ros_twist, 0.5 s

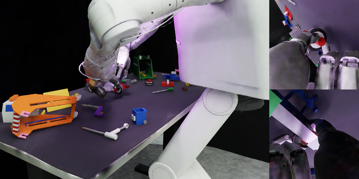R 471 11 69, 12 0 -99, 0 -100 0, 24, tips -38 -79 198, -36 -110 197, -18 -75 99, 1 -78 91, 19 -87 80. L 444 76 47, -26 -72 -64, 92 3 -40, 14, tips -40 85 193, -39 106 194, -17 75 101, 3 76 93, 21 82 84. Camera -227 922 338, 54 -80 -26, -83 -56 0

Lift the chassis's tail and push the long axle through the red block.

right_twist: {linear: {x: 0.002, y: 0.000, z: 0.001}, angular: {x: 0.00, y: -0.01, z: 0.00}}
right_gripper: {position: 0.000}
right_thumb: {thumb_x: 0.000, thumb_y: 0.000, thumb_z: 0.000}
right_index: {index_x: 0.000, index_y: 0.000, index_z: 0.000}
right_middle: {middle_x: 0.000, middle_y: 0.000, middle_z: 0.000}
right_ring: {ring_x: 0.000, ring_y: 0.000, ring_z: 0.000}
right_little: {little_x: 0.000, little_y: 0.000, little_z: 0.000}
left_twist: {linear: {x: 0.000, y: -0.014, z: 0.001}, angular: {x: 0.00, y: 0.00, z: 0.00}}
left_gripper: {position: 0.000}
left_thumb: {thumb_x: 0.000, thumb_y: 0.000, thumb_z: 0.000}
left_index: {index_x: 0.000, index_y: 0.000, index_z: 0.000}
left_middle: {middle_x: 0.000, middle_y: 0.000, middle_z: 0.000}
left_ring: {ring_x: 0.000, ring_y: 0.000, ring_z: 0.000}
left_little: {little_x: 0.000, little_y: 0.000, little_z: 0.000}
